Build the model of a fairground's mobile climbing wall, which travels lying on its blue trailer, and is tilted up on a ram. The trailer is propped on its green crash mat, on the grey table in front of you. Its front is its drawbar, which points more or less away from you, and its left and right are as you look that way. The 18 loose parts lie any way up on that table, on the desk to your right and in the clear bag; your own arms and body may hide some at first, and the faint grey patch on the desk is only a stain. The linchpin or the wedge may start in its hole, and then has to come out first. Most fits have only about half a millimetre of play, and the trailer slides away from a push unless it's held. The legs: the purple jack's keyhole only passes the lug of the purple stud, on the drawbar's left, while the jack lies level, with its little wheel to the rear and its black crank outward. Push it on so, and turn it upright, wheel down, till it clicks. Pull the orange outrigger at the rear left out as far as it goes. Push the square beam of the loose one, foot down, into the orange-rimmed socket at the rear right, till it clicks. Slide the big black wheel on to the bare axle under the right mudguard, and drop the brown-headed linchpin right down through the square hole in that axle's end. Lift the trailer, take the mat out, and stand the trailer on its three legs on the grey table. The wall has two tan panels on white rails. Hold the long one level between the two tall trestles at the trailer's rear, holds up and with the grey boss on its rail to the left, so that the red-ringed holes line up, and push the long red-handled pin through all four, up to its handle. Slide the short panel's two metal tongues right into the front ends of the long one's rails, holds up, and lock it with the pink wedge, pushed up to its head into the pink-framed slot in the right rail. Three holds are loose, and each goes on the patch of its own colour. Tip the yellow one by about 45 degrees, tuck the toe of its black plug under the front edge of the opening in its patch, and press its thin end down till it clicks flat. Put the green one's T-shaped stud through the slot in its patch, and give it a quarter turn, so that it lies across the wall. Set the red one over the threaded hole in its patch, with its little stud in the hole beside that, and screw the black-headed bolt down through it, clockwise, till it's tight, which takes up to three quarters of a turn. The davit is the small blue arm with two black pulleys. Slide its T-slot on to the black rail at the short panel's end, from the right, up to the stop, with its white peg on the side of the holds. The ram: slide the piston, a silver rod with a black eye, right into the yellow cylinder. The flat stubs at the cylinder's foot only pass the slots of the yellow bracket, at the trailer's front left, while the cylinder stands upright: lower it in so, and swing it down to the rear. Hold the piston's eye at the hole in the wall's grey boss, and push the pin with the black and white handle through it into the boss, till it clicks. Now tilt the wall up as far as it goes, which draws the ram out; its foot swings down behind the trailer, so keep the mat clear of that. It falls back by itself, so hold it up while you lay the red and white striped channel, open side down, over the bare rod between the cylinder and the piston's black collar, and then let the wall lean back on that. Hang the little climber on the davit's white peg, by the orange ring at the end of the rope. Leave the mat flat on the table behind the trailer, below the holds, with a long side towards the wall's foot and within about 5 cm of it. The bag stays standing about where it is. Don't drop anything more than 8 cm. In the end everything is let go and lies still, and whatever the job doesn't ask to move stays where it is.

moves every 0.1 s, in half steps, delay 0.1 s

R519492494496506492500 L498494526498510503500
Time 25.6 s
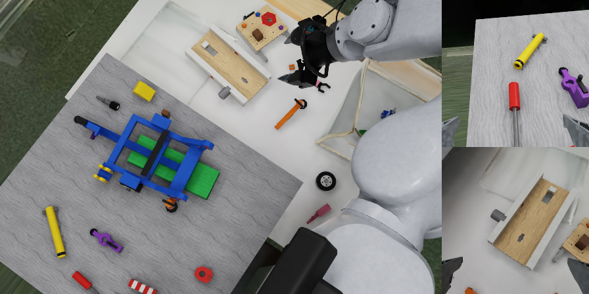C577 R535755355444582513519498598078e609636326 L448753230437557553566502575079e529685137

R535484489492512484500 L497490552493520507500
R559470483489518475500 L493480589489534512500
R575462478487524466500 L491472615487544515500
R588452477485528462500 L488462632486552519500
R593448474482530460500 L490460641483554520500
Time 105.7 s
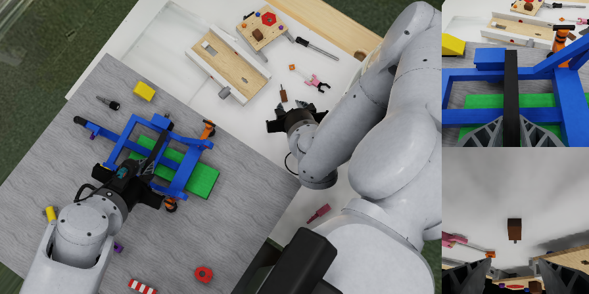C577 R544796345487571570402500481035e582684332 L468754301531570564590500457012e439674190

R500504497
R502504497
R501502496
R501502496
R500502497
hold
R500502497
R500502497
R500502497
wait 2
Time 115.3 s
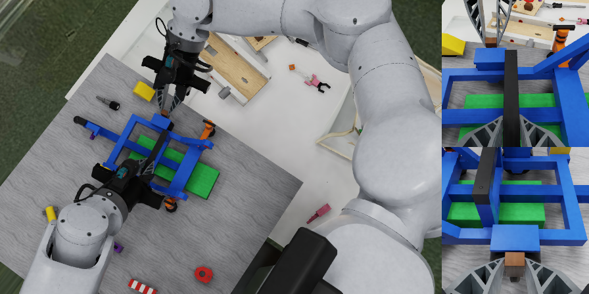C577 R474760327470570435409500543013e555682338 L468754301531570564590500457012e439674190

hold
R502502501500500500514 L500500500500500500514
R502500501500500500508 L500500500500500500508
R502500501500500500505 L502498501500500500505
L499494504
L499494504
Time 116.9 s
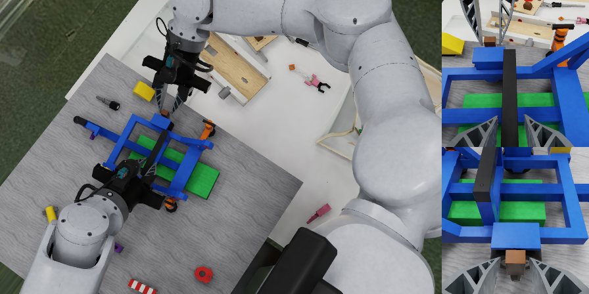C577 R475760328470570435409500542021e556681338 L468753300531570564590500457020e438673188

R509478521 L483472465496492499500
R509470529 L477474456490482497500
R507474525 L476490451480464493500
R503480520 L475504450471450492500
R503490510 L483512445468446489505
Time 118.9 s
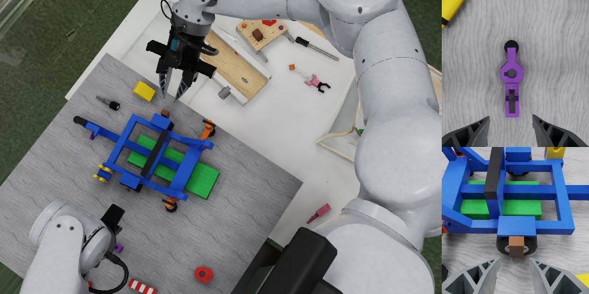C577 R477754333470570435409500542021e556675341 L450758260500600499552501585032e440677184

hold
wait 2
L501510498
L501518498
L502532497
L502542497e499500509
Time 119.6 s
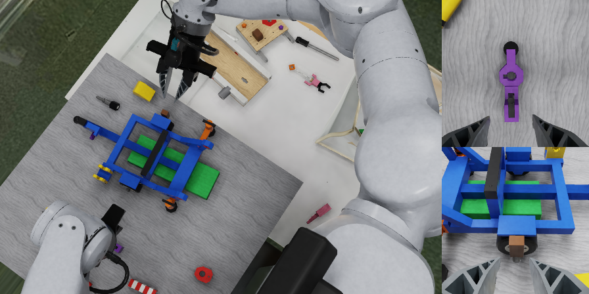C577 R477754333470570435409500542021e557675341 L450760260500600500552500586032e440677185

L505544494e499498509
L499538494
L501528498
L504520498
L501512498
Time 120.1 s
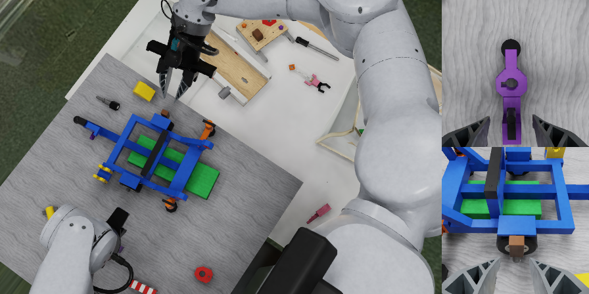C577 R477754333470570435409500542021e557675341 L450769260500600500552500585032e441678186

L501508498
L501504498
L503502500
L501502498500502500468
L501502498500502500468
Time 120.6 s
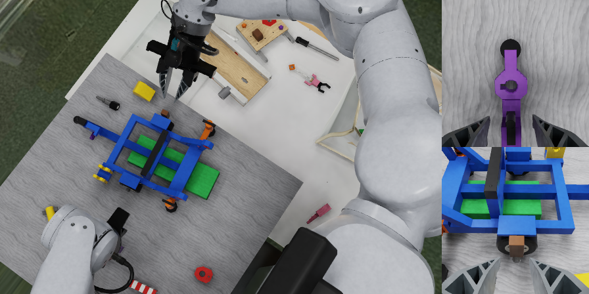C577 R477754333470570435409500542021e557675341 L450770260500600500552500585025e441679187

L502502497500502500482
L502502497500500500487
L502502497500500500487
L502502497500500500487e496492502
L502502497e496492502
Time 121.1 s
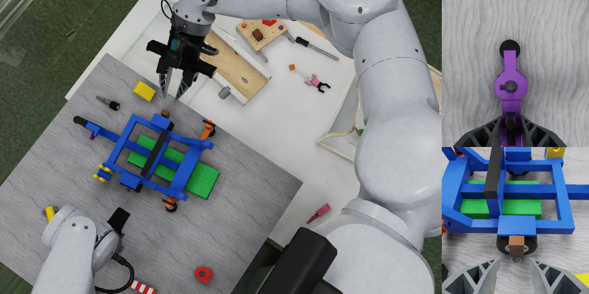C577 R477754333470570435409500542021e557675341 L450770260499600500552500585013e441679187

hold
L502502497
L502502497
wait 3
R496494482504500498500 L501490498
R493486465508500496500 L501480498
R490472439515498493506 L496462502
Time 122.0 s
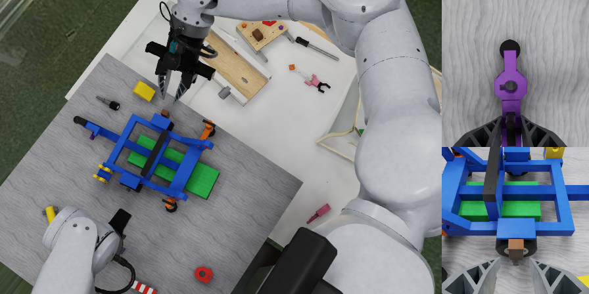C577 R476754331470572437410500543021e558674341 L451769259500600499552500585014e440677186

R489466423521498491506 L494450505
R486460413521496491507 L491456509
R487462416521496491500 L491466509
R488468435516496495500 L494480505e490476503
R490476449511496495500 L494488505e491476506
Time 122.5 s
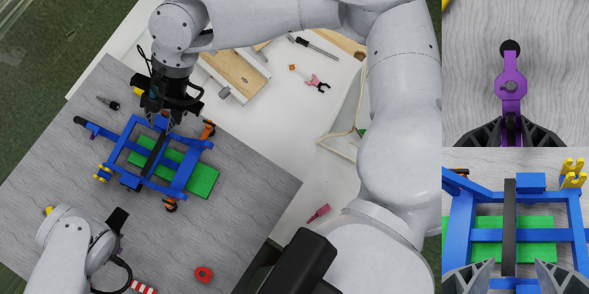C577 R473745312478585452410501543029e561669343 L452761259500600500552500585014e439674185

R494488474506498499500 L492494504
R496494485 L494494505
L496496505
L496496505
L496496505
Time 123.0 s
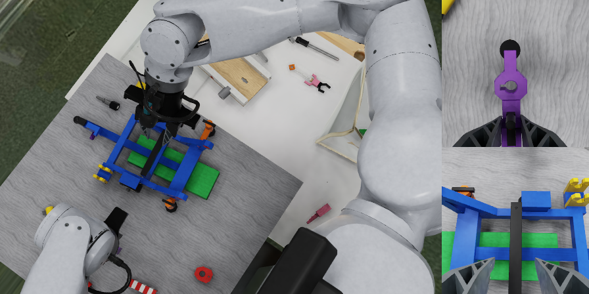C577 R472744308478586454409500542029e560669343 L451761259500600499552501585014e438672186

L496496505
L496496505
L496496505
L498496503
L499498502
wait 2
R498508499
R498518496
R495530489
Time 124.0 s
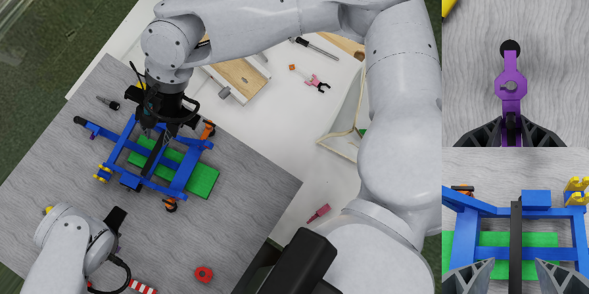C577 R472745308478586454410500543029e560669343 L451760259500600500552500585014e438671186

R495538484
R496540482
R496538482
R496526485
R497518488
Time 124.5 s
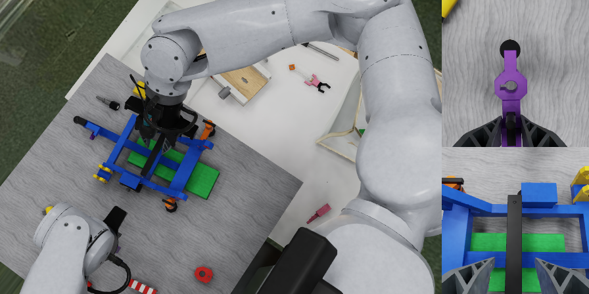C577 R471753306478586455410500543029e558673342 L451760259500600500552500585014e438671186

R496510492
R499508494
R499504494
R501502496
R500502497501500498471
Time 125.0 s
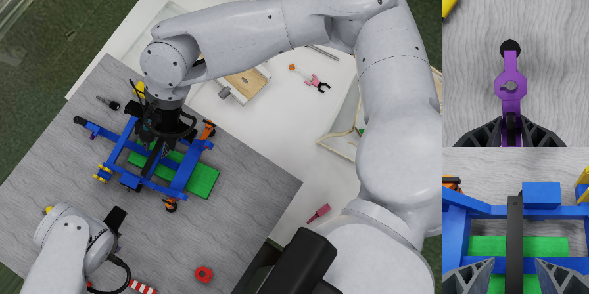C577 R470755305478586454410500543029e557674341 L451760259500600500552500585014e438671186

R500500497501500498471
R498500496500498500485
R498498496500498500489
R498498496500498500489
R498498496499498502489
R498498496
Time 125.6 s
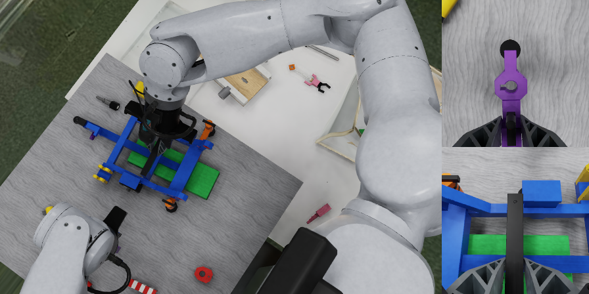C577 R470755305479587455410500543012e557674341 L451760259500600500552500585014e438671186

R498498496
R500498497
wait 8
R498490499 L499476502503508507490
R498482499 L499452502507516515490
R498470503 L499420502511528525490
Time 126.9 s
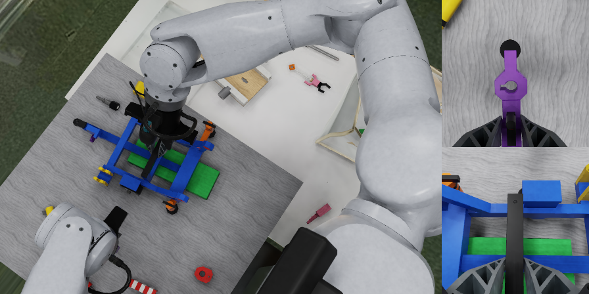C577 R471755304479586454409500542012e557673342 L450757260496600501556501583014e438670185

R496460505 L500400500514536532490
R497448490500496500490 L499388504516544539490
R500440476500488500490 L495384506517548545490e496442468
R503436455500480503490 L489416515518548543490e497454473
R504436444500476503490 L480450520515544541490
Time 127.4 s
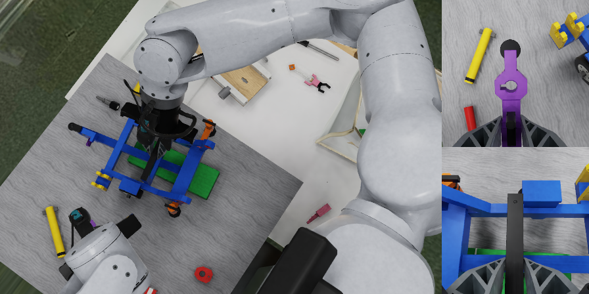C577 R472742298483586452406501535012e557670343 L448730263464590526581516556014e437660177

R504448451502478501490 L480480520513540537490
R498458462503482502490 L480492525513540537490
R497478483502492501490 L478504521512542538490
R496492495 L475508524512544538490
R497498500 L475512521512542538490
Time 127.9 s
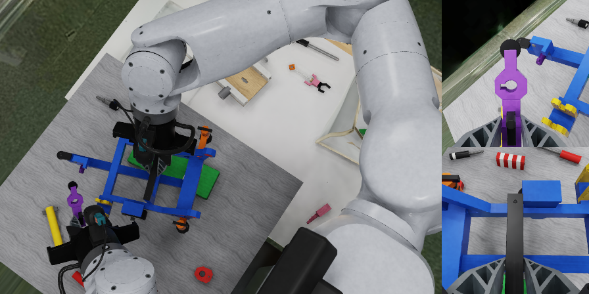C577 R473734291489587451403500523012e554667343 L442725272451566557587542525014e439658170

L469512522512540538490
L466512523512540538490
L464510523513540539490e510502480
L464510523515540541490e507506487
L464514523513540539490
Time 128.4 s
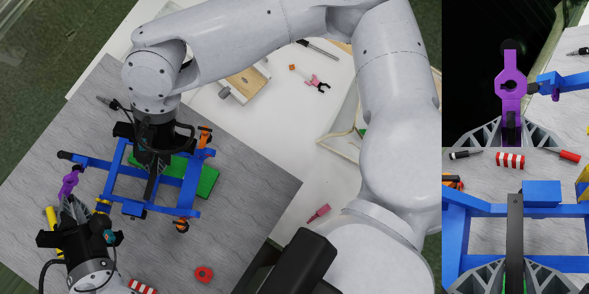C577 R473734291489587451403501523012e554667343 L436724280458540581573568504014e441657164

L465516524512540541490
L464512529514540542490
L471522523513540539490
L473530520515540541490
L482550512514542542490
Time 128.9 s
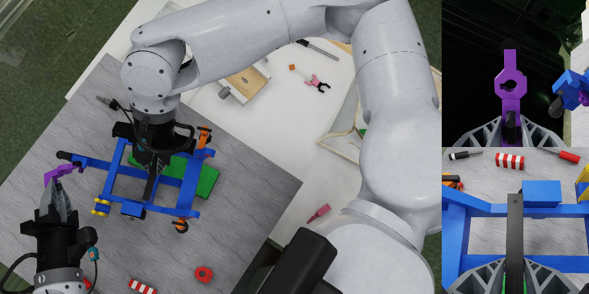C577 R473734291489587451403500523012e554667343 L429726287484514598542591494014e439660170

L488564506514542542490e496558564
L494570501512538538490e503566564
L496566499513534534490
L499552502508526526490
L498542503506518519490
